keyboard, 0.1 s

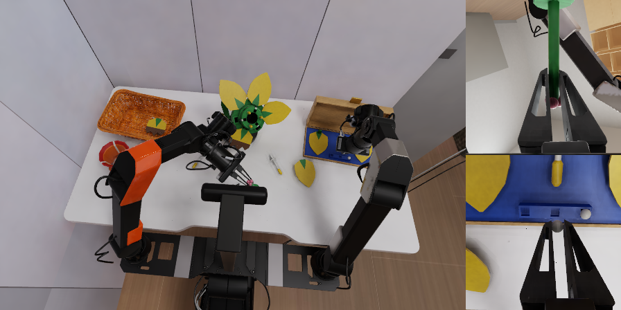R 420 828 447, 6 97 23, 98 -1 -18, 10. L 59 712 280, 75 44 -50, 63 -25 73, 9. Camera 889, 1 89 46, 100 -1 0

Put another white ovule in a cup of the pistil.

R> a14 r3 s8 q6 j1 x6 L> x9
